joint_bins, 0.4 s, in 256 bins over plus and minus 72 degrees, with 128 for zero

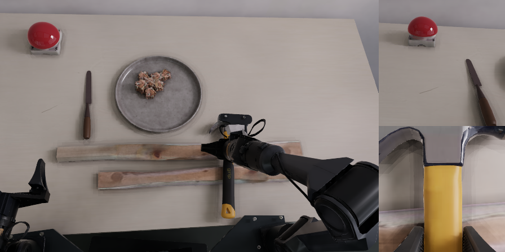R joints 27 94 -31 -38 21 73, 253 -203 28, 33 -5 -94, -11 -99 1, 26. L joints 0 0 1 -8 22 4, 179 296 184, 96 -3 -27, -2 -100 7, 99. Camera -8 1 854, 37 -11 -92, -6 -99 9

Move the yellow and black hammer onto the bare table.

126 120 120 144 143 109 0 128 128 128 128 128 128 255
